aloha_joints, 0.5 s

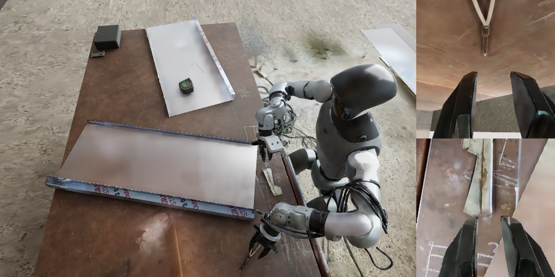R joints -51 -47 42 -36 4 56 70, 198 -37 78, -9 50 -86, 98 18 1, 17. L joints -90 83 -106 -14 33 16 -56, 302 291 65, 38 40 -83, -71 70 1, 27. Camera 457 437 903, -4 -58 -81, -100 8 -1
[-1.570, 1.456, -1.843, -0.239, 0.578, 0.272, -0.986, 0.33, -0.893, -0.821, 0.726, -0.626, 0.072, 0.984, 1.226, 0.21]

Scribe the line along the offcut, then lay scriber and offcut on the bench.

[-1.577, 1.457, -1.832, -0.243, 0.573, 0.279, -0.989, 0.35, -0.893, -0.822, 0.726, -0.628, 0.072, 0.987, 1.226, 0.22]
